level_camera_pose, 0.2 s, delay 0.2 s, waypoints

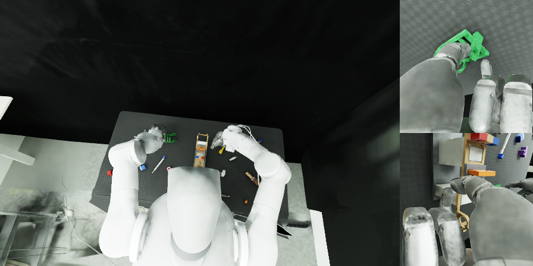R 99 1123 433, -52 74 -43, -36 -65 -67, 4, tips -36 -91 189, -34 -98 189, -21 -77 97, -3 -80 91, 17 -87 79. L -212 1194 536, -1 100 0, -15 0 99, 27, tips -43 83 194, -42 116 194, -20 80 100, 0 82 92, 19 85 84. Camera 1242, 2 90 43, 100 -2 0
R525781358448574457464435433004t500500500i500500500m500500500r500500500l500500500 L447798384499600500485500599027t500500500i500500500m500500500r500500500l500500500

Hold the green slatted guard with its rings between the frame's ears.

R525781358448574457464436433005 L447802384499600500485500599029i500499500
